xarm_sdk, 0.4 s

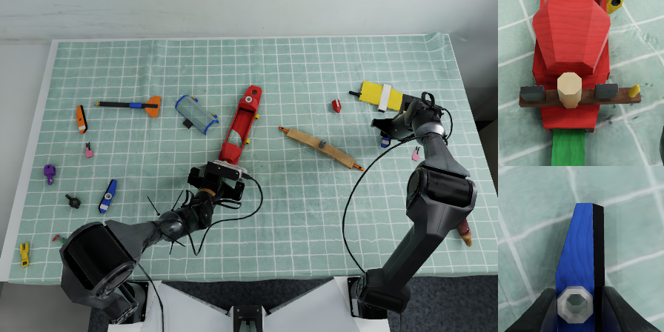R 446 -428 28, 26 -5 -96, -29 -96 -3, 25. L 317 66 43, 68 -24 -69, -34 -94 -1, 96. Camera 6 0 928, 36 -1 -93, -2 -100 0
right.set_servo_cartesian([446.2, -428.2, 27.9, -178.4, -15.4, -17.5])
right.set_gripper_position(209)
left.set_servo_cartesian([317.1, 66.3, 43.0, -179.1, -46.1, -20.4])
left.set_gripper_position(796)

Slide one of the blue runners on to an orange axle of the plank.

right.set_servo_cartesian([429.1, -426.0, 41.3, -178.9, -12.5, -17.7])
right.set_gripper_position(107)
left.set_servo_cartesian([317.2, 66.3, 43.0, -179.1, -46.2, -20.3])
left.set_gripper_position(797)
